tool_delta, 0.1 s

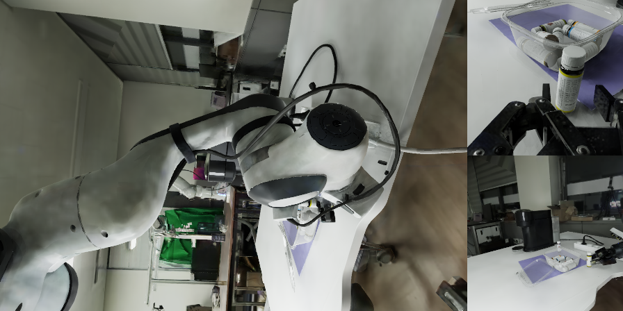R -531 278 264, -92 36 16, 17 0 99, 52. Camera 310, -81 10 57, 13 99 0

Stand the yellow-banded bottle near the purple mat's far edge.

R516496467500499501499
